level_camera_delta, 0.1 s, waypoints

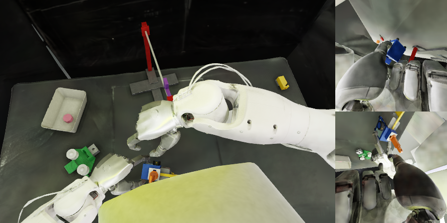R -59 578 152, -23 94 -27, 92 12 -36, 27, tips -50 -77 198, -45 -111 197, -27 -77 97, -7 -79 92, 11 -86 82. L -76 721 120, 59 79 14, 12 -26 96, 42, tips -51 68 197, -52 122 197, -27 78 98, -5 80 93, 13 86 84. Camera 800, 0 91 42, 100 0 0

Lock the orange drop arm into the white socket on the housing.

R500500499500500500503i500501500r500500500 L500502497498500500458t500500500i500500500r500500500
